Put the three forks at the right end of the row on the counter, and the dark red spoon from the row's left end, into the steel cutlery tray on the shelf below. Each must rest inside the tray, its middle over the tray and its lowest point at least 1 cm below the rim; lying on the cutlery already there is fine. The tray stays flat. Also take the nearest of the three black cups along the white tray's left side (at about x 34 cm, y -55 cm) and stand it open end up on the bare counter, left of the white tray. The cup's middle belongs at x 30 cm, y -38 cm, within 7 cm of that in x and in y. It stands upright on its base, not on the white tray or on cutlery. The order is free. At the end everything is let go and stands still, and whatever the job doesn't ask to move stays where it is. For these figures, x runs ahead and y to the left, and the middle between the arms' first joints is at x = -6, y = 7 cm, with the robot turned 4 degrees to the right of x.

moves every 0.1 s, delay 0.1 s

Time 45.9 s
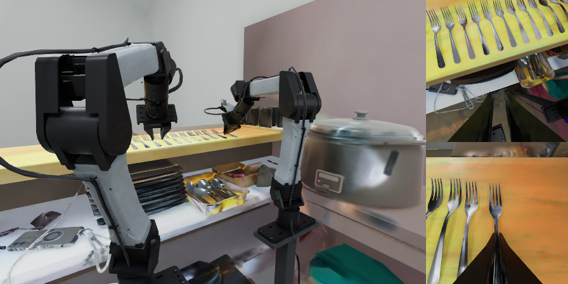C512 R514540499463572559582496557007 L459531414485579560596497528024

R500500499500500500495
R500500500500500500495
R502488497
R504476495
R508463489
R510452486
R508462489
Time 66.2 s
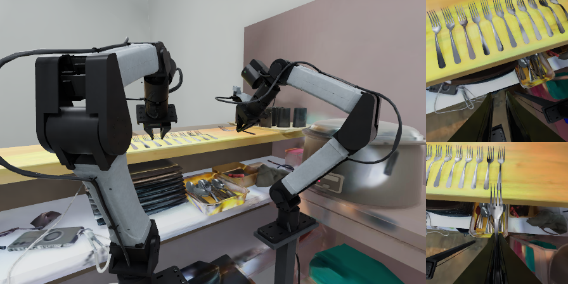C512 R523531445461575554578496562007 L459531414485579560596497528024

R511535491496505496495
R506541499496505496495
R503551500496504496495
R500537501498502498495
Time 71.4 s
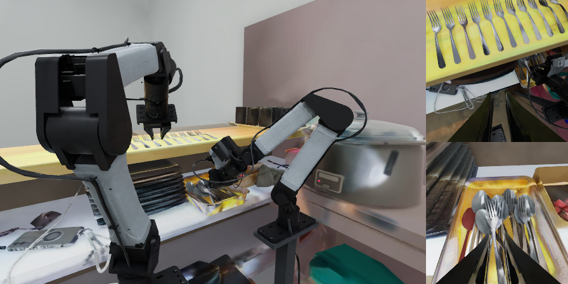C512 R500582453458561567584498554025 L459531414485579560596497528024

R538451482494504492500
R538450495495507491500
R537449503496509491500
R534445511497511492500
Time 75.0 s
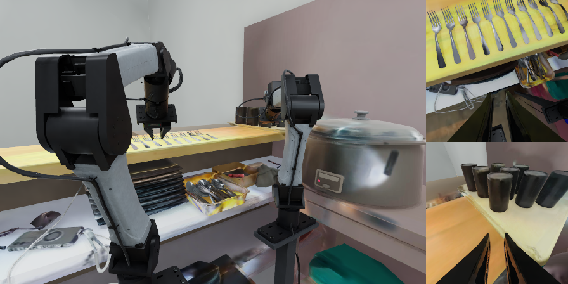C512 R566528516511536593599495491025 L459531414485579560596497528024

R505478512508501502500
R504479512507501502500
R505479512507501502500
R503480509506501502500
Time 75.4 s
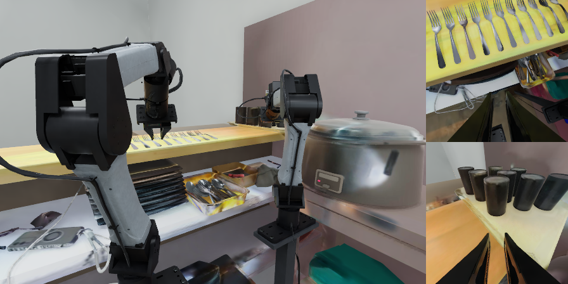C512 R568527519512534593599495489025 L459531414485579560596497528024

R501481506506500502500
R500481505506500501500
R500482504505500501500
R500482504505500501500
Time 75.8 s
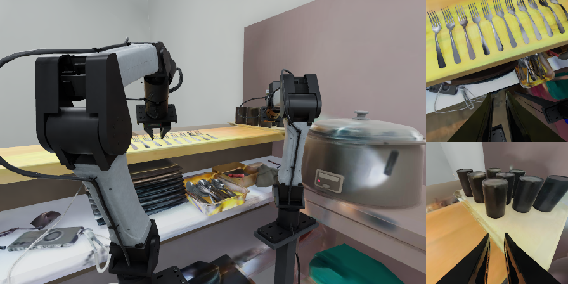C512 R568527520513533594599495488025 L459531414485579560596497528024

R499483504505500501500
R500485503504500501500
R499491502
R499497501
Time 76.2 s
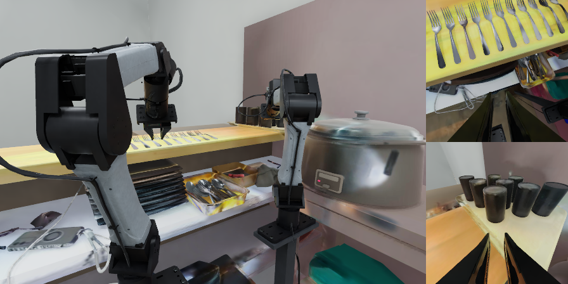C512 R568523520513530595599496488025 L459531414485579560596497528024

hold
hold
hold
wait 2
R497502506502504500540
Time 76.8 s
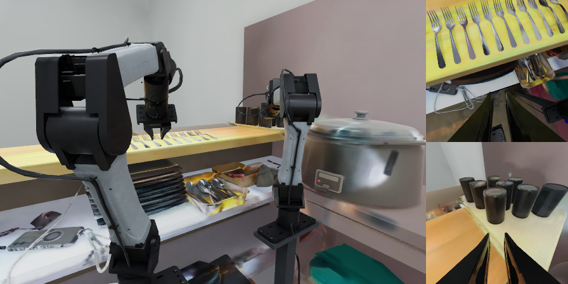C512 R568522521513529595599497488025 L459531414485579560596497528024

R495504513504509499540
R492506522506516499540
R490508528508522498535
R496507530510527497526
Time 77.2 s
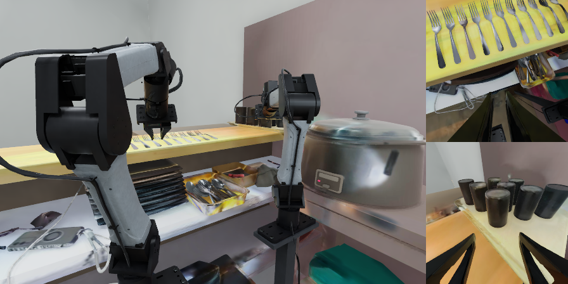C512 R565524525518526595598497482081 L459531414485579560596497528024

R503501529512530497509
R513493529512524498500
R519489528510517499500
R522489526507511500500
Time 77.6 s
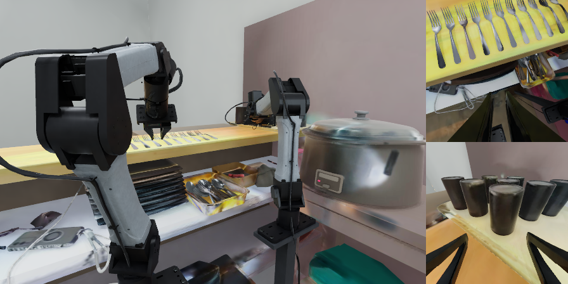C512 R561530536537520591593495463098 L459531414485579560596497528024

R521492523505507500500
R518497519503505500500
R512501511501504499500
R508503510
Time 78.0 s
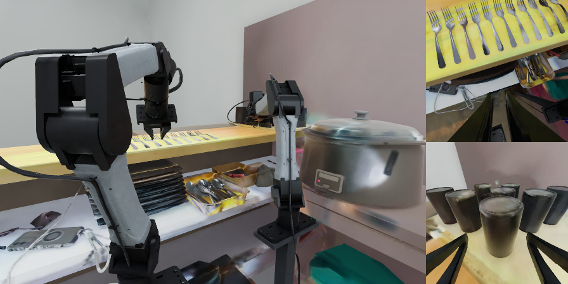C512 R566528544543516589590497457098 L459531414485579560596497528024

R507502509
R508501510
R508502509
R507503509
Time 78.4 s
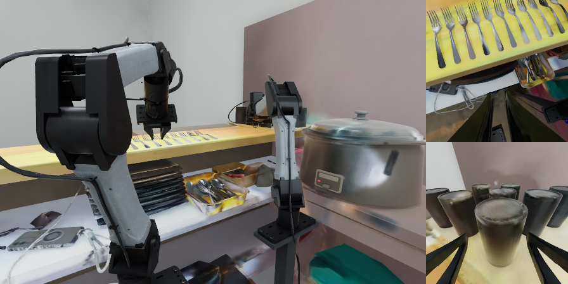C512 R568528547544515589590497456098 L459531414485579560596497528024

R505504509
R505504509
R504504507
R504503504
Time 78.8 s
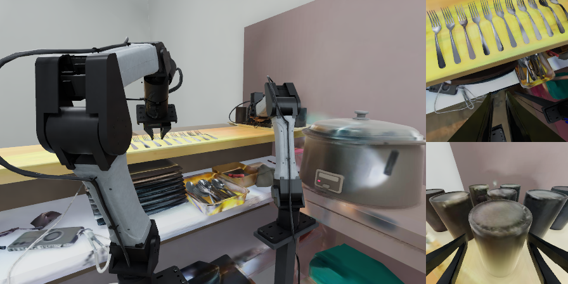C512 R569528550545515588589498455098 L459531414485579560596497528024

R503502502
R502502501
R502502501
R502502501
R502502501
R501502501
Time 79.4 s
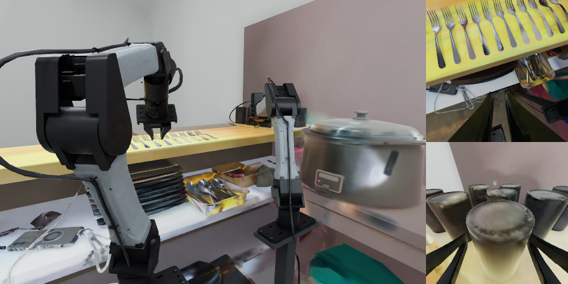C512 R570529550545515588589498455098 L459531414485579560596497528024

R501502500
hold
hold
hold
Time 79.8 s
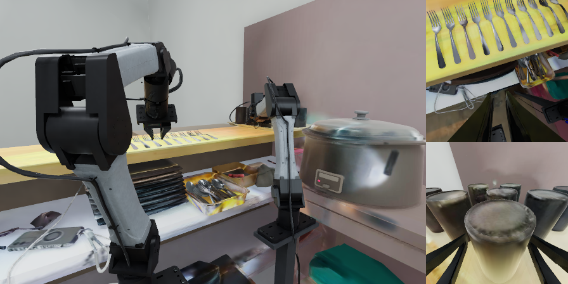C512 R570529551545515588589497455098 L459531414485579560596497528024

R500500500500500500460
R500501500500500500460
R500500500500500500460
R500501500500500501460
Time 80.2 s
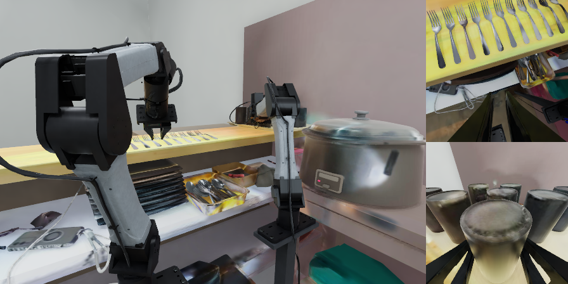C512 R570529551545515588589496455068 L459531414485579560596497528024

R499500500500500500460
R499501500500500500460
R499492498
R498483496
R495475491
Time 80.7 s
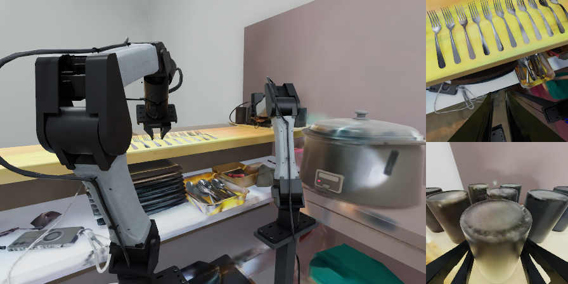C512 R570529551545515588589496455068 L459531414485579560596497528024

R493467485
R494470485
R496471486
R496472489504500501490
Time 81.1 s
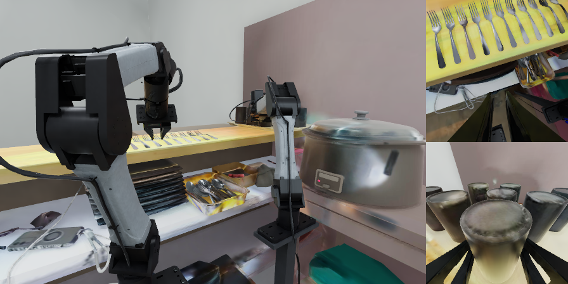C512 R570527550545518587589494455068 L459531414485579560596497528024

R496475490504500501490
R496476490504500501490
R496475491505500501490
R497476492505500501490
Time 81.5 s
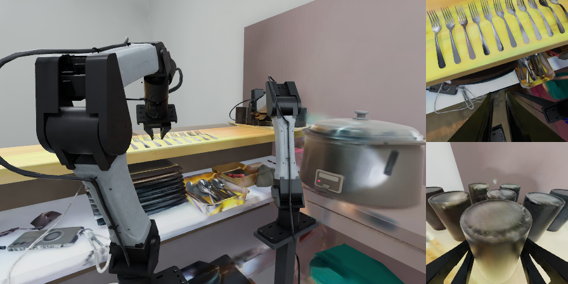C512 R570526549545519587589494456068 L459531414485579560596497528024

R498482495504501501490
R500493498
R501503500
R501508501
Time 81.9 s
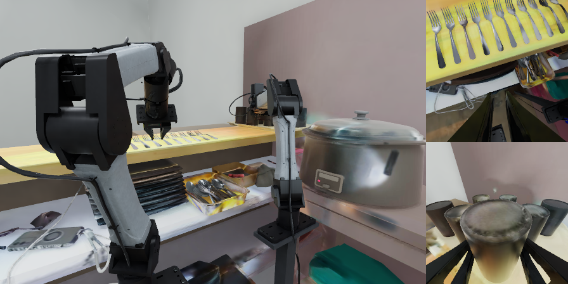C512 R569518547545514588589497455068 L459531414485579560596497528024

R500508501
R500507501
R500507501
R500507502
R500506502
R500506502
R500506501
R500506501
R496505493497501504490
R492505484495502508490
R486504474491503515490
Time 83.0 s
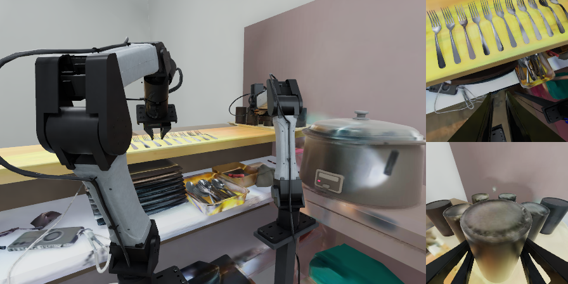C512 R568520546545517588589498454068 L459531414485579560596497528024

R482498465490505520490
R482491462491507524490
R484486463492508525490
R486492465491509526490
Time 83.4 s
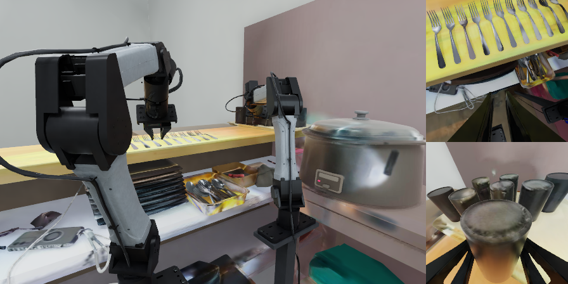C512 R561524539543535583587508452068 L459531414485579560596497528024

R486501465488509526490
R484506465486508526490
R481511467485507526490
R479516468484507527490
